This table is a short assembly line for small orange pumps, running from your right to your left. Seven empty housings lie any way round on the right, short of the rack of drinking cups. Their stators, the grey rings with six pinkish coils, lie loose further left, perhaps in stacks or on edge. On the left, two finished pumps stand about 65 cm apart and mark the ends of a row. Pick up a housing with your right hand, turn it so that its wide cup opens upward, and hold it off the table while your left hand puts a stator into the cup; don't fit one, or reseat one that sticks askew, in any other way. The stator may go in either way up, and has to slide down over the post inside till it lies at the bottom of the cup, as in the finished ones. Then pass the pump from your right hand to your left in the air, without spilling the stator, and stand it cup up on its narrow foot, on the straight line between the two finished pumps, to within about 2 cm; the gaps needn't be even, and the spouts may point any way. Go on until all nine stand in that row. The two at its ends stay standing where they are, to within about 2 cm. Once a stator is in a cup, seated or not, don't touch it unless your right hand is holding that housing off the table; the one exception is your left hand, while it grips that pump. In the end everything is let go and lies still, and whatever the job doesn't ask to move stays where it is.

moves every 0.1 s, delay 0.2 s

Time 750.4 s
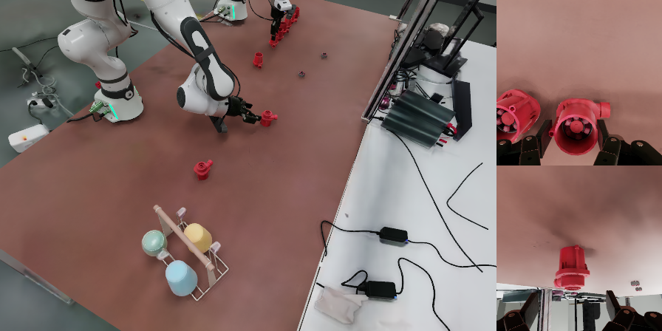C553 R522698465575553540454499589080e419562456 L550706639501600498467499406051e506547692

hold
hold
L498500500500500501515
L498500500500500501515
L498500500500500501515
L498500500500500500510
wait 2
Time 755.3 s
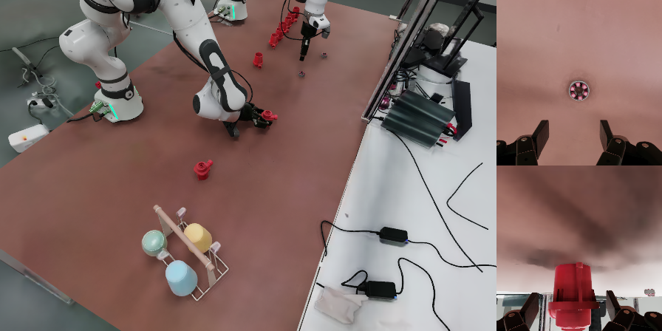C553 R535709471578550536458501591080e432574454 L580693567497600498481498402058e524572659

R499498501500500499460 L514509498502498497500
R499498502500500499460 L514509499502498497500
R499498502500500499460 L514509499502498496500
R499498502500500499460 L514510499502498496500
R499498502500499499460 L514507499502498496500
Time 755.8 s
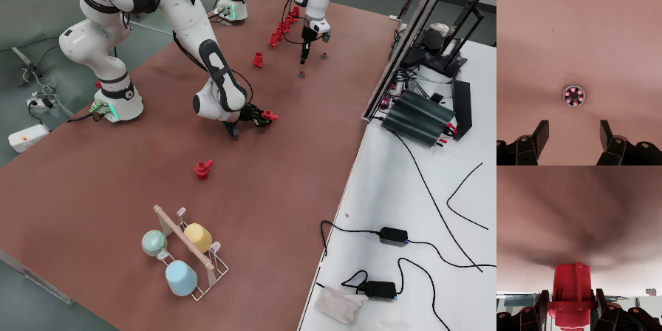C553 R535709471579550536458500591059e432574454 L581696565496600499482498402058e526576657

R499498501 L514504498501498496500
R499498500 L514502498501498496500
R499498500 L514500499501498496500
R499498499 L514500499501498496500
R499498499 L514500499501498496500
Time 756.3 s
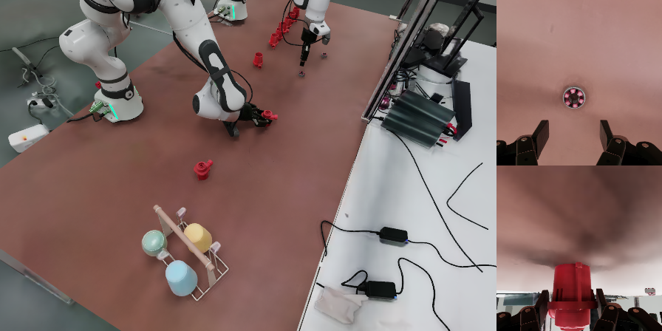C553 R535709471579550536458501591059e432574454 L581698565496600499482499402058e526577656

R499498499 L512500499501498496500
R499498499 L510501500
R499498499 L507501501
L503501501
hold
